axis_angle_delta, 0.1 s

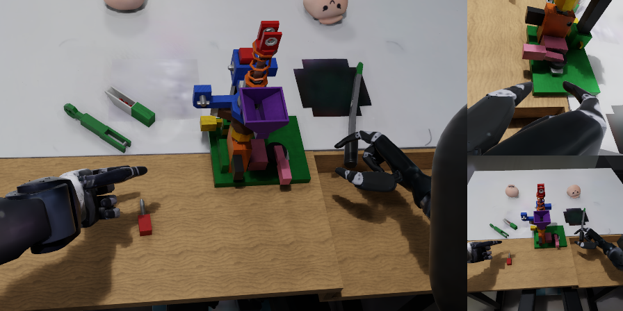R 472 -129 96, 25 82 -52, 95 -9 30, 35, tips -3 93 169, -5 147 186, -16 93 120, -33 96 122, -55 97 120. L 417 216 157, 43 -88 -19, 49 41 -77, 47, tips -1 104 160, -1 174 167, 8 104 106, 27 105 107, 46 109 110. Camera 3 195 849, 53 -16 -83, -9 -99 13

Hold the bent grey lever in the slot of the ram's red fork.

right position: 0.9 -0.5 0.2; rotation: -0.79 -0.51 0.34 10.4; gripper: 4.1; thumb: 0.0 0.1 0.0; index: 0.0 0.0 0.0
left position: 0.0 0.0 0.0; rotation: 0.84 0.54 -0.04 0.1; gripper: 5.1; index: 0.0 0.0 0.0
